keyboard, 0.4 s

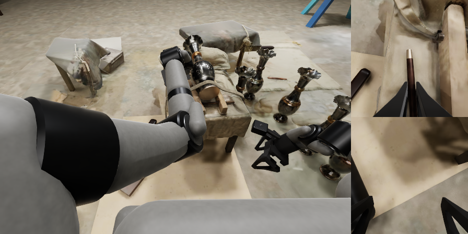R 279 525 313, -48 87 11, 44 13 89, 83. L 1 443 641, 1 78 62, 96 -19 22, 10. Base. Camera 733, 0 72 69, 100 0 0

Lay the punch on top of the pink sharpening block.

L> a36 r9 s3 i1 e7 j1 x10 B 0 0 -0.1
